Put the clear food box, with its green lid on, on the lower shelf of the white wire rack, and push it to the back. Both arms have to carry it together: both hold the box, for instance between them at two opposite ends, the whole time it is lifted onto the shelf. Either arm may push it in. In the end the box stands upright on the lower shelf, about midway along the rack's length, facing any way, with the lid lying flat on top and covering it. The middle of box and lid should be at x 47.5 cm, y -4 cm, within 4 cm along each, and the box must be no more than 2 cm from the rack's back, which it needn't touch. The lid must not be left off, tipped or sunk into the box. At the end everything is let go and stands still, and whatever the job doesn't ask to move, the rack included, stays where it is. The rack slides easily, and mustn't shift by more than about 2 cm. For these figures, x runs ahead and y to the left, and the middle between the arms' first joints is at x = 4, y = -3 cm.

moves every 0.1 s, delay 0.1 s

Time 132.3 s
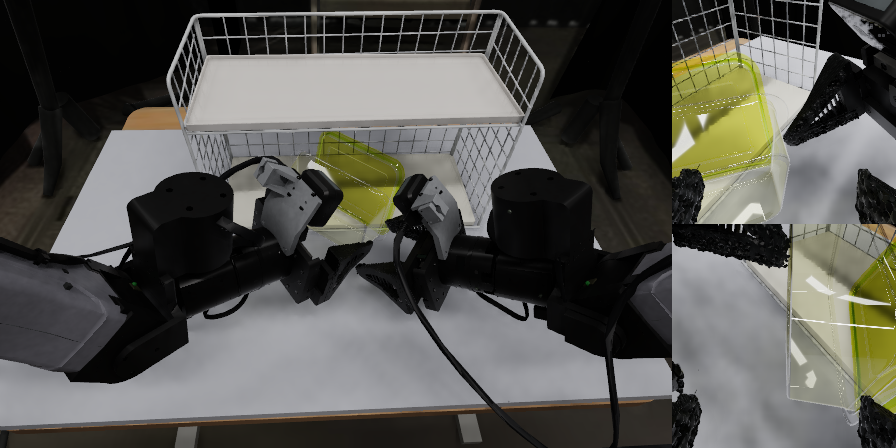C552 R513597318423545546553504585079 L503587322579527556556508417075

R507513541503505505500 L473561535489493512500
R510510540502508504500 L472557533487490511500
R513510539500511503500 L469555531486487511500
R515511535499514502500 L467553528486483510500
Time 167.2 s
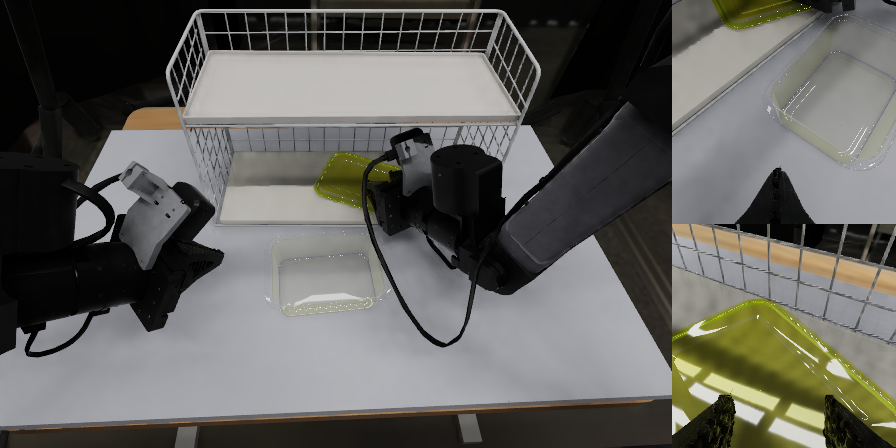C552 R518606357454538580588505548046 L467591313560560553564504423000

R499498500
hold
hold
hold
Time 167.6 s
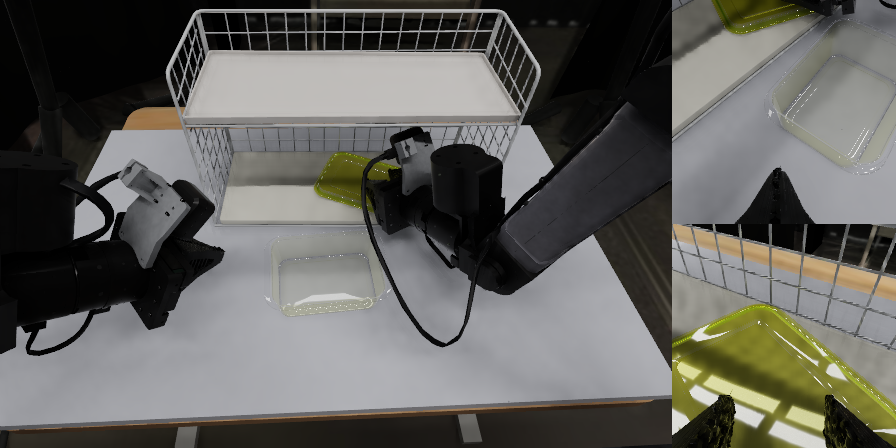C552 R517605357454536581588505548046 L467591313560559554564505423000

L500502499
L500502499
R501504499497500499500 L500502499
R501509499495500498500 L500502499
R501512499493500497500 L500502498
R501515498492500496500 L499502498
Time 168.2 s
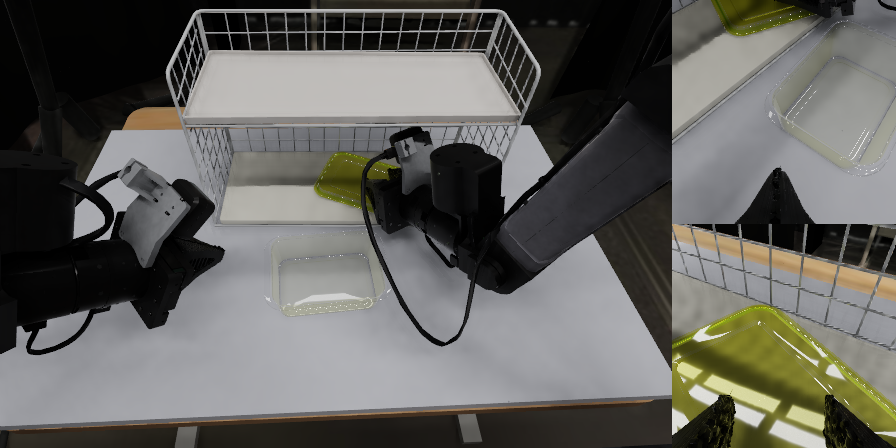C552 R517605357454536581588505548046 L467590314560559554564505423000

R502517497491500495500 L499502499
R503518497492500495500 L499503499
R504516496492501496500 L499503499
R505514496493502497500 L499503499
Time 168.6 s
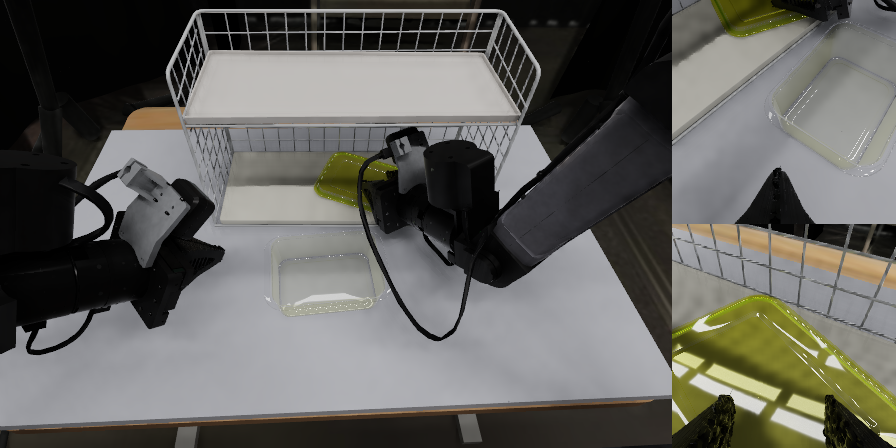C552 R517607358455541579588505547046 L467590314560559554564505423000

R507512494493504497500 L499503499
R508512491492505496500 L500503498
R510512488492507496500 L500503498
R512512484491508495500 L500502499
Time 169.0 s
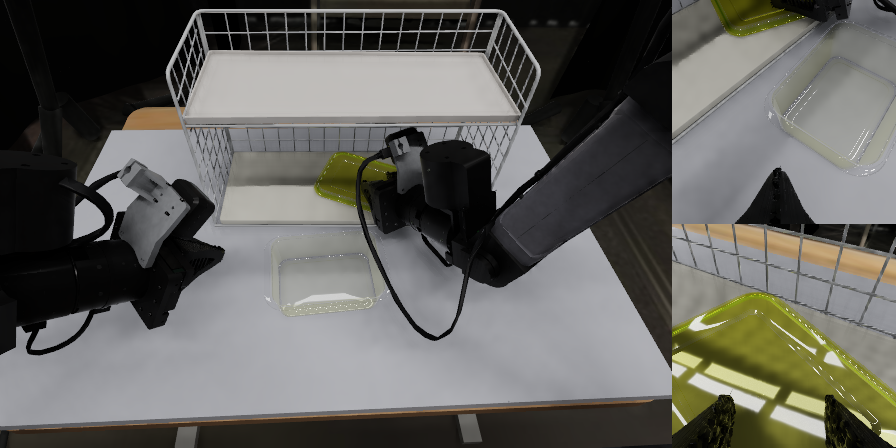C552 R517607358457542580589506545046 L467590313560559554564505423000

R514512482491508496500
R515512481491508496500
R515510483493506496500
R513509485494504496500
